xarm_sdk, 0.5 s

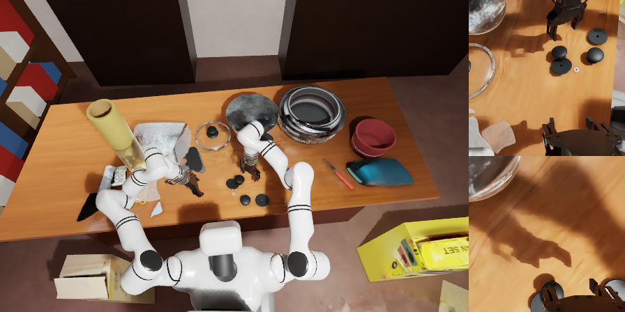R 412 -100 63, 0 0 -100, -65 -76 0, 61. L 344 119 105, 16 -25 -95, -94 -32 -8, 61. Camera -109 -41 1102, 51 1 -86, -3 -100 -2
right.set_servo_cartesian([412.2, -100.3, 62.9, -179.9, 0.0, -40.5])
right.set_gripper_position(837)
left.set_servo_cartesian([344.2, 119.2, 104.6, -175.4, -17.1, -72.6])
left.set_gripper_position(841)

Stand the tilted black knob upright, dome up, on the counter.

right.set_servo_cartesian([410.4, -54.0, 56.7, -180.1, 0.0, -40.1])
right.set_gripper_position(845)
left.set_servo_cartesian([358.9, 220.4, 101.9, -180.0, -25.1, -55.2])
left.set_gripper_position(846)
